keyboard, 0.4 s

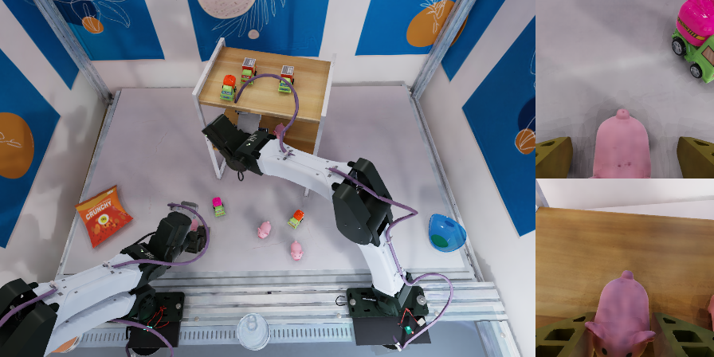R -48 664 536, 13 51 85, 99 -1 -15, 32. L -229 832 318, 13 73 67, 98 0 -19, 63. Camera 850, -1 87 50, 100 1 0

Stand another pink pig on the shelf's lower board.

R> a1 r1 x3 L> d1
